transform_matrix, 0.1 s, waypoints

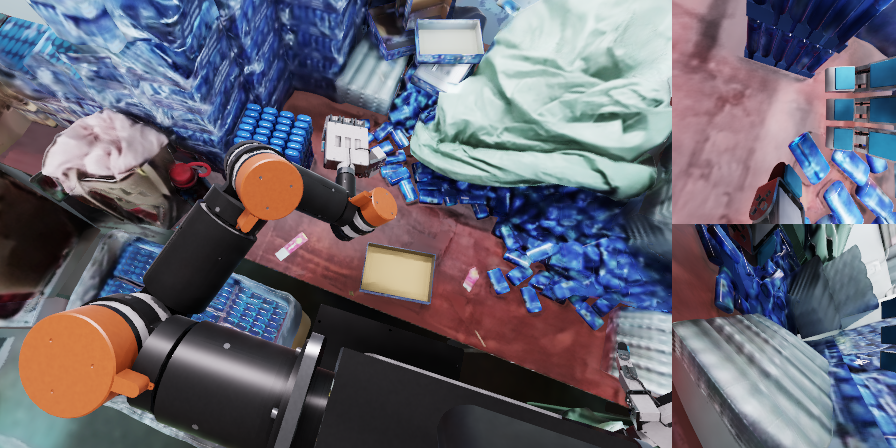R 279 -477 146, 79 1 -61, -32 86 -40, 142, tips -102 -34 149, -164 -200 127, -134 -219 125, -105 -237 123. L 561 266 53, -9 16 -98, 70 71 5, 42, tips -101 63 137, -101 119 137, -74 134 135, -44 143 127. Camera 85 158 939, 31 10 -95, 30 -95 0
right matrix: -0.518 -0.319 0.793 0.279 -0.513 0.858 0.010 -0.477 -0.684 -0.402 -0.609 0.146; gripper: 0.142; thumb: -0.102 -0.034 0.149; index: -0.164 -0.200 0.127; middle: -0.134 -0.219 0.125; ring: -0.105 -0.237 0.123
left matrix: -0.705 0.703 -0.094 0.561 0.687 0.709 0.158 0.266 0.178 0.047 -0.983 0.053; gripper: 0.042; thumb: -0.101 0.063 0.137; index: -0.101 0.119 0.137; middle: -0.074 0.134 0.135; ring: -0.044 0.143 0.127

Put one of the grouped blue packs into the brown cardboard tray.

left matrix: -0.704 0.704 -0.092 0.576 0.687 0.709 0.160 0.270 0.178 0.050 -0.983 0.043; gripper: 0.044; thumb: -0.101 0.062 0.137; index: -0.101 0.118 0.137; middle: -0.074 0.133 0.134; ring: -0.043 0.141 0.126
